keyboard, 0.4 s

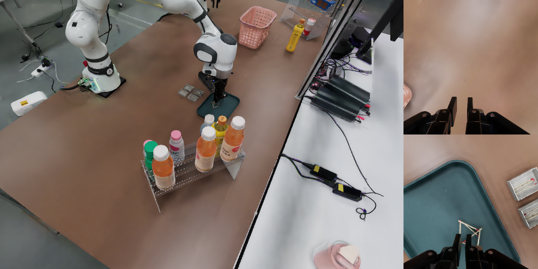R 131 828 843, -1 100 4, -52 -4 85, 9. L 117 592 1380, 0 100 -8, -99 -1 -13, 18. Camera 884, 5 81 59, 100 -6 0

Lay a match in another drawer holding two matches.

R> f14 L> x1
